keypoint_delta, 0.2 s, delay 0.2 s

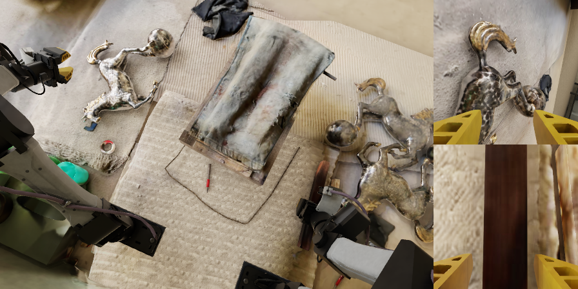R 308 762 1, 16 88 45, 94 0 -34, 48. L -487 656 452, 32 60 73, 25 -80 55, 40. Camera 782, 0 97 26, 100 0 0

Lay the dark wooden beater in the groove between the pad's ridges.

R502499500540500487460500515 L500500500501496503499503497
